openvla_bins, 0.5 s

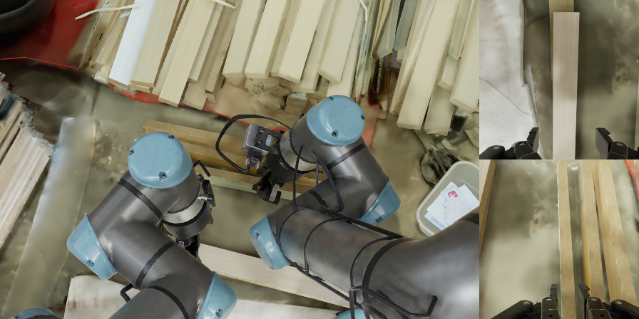R 41 37 1304, -33 31 89, 24 -89 39, 27. L -65 134 1185, 13 44 89, 25 -88 40, 68. Camera 1263, 0 -40 -92

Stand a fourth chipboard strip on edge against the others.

164 81 88 44 111 151 121 128 128 130 129 127 129 198
